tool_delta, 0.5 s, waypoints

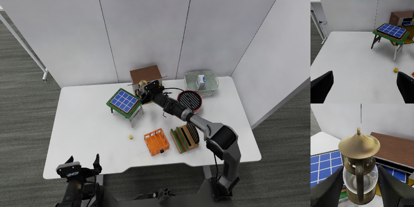R -53 797 553, -58 42 70, 77 1 64, 49. L -291 780 195, -7 46 88, 100 -1 8, 100. Camera 1035, 0 86 51, 100 0 0

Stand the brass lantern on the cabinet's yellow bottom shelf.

R447529489499508502494 L500500500
